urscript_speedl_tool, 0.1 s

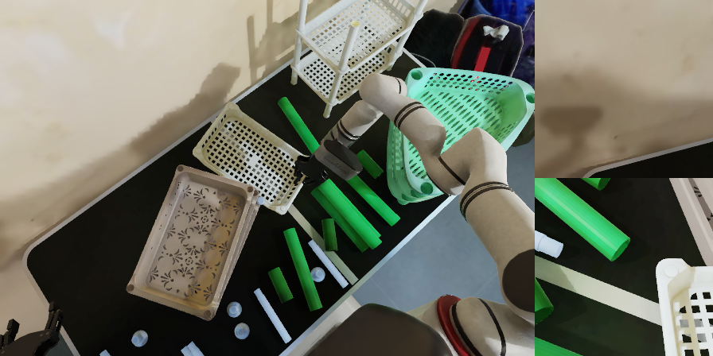R 84 880 293, -46 84 -31, -82 -26 51, 9. L -403 659 -32, -34 58 74, 91 2 41, 63. Camera 908, 0 95 33, 100 0 0

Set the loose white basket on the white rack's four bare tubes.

speedl(in_tool([0.004, 0.002, -0.003, 0.01, -0.04, -0.02]), a=5) # right
rq_move(255) # right
speedl(in_tool([0.000, 0.000, 0.000, 0.00, 0.00, 0.00]), a=5) # left
rq_move(0) # left
